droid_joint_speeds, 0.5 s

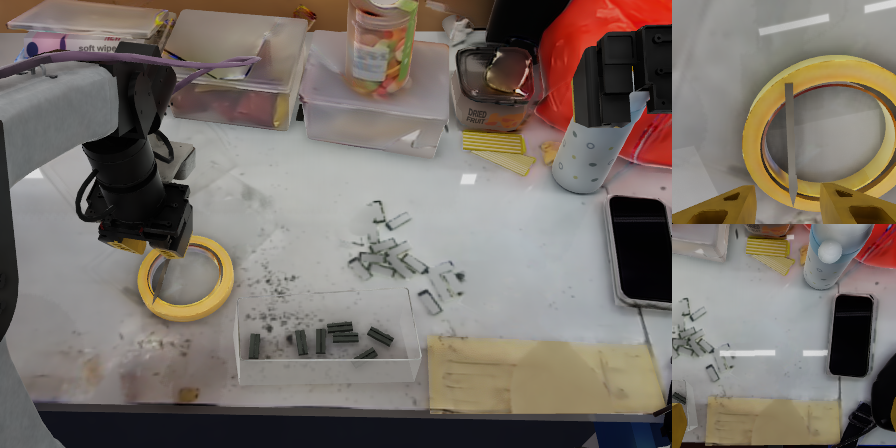R joints -13 76 97 -82 -6 -12, 275 -273 313, 49 0 -87, 1 -100 1, 94. L joints -9 101 69 -57 0 2, 306 182 61, 1 -1 -100, -18 -98 1, 29. Camera -119 -1 707, 58 -2 -82, -2 -100 2

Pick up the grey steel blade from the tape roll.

[0.00, 0.00, 0.00, 0.00, 0.00, 0.00, 0.00, 0.00, 0.00, 0.00, 0.00, 0.00, 0.00, 0.70]
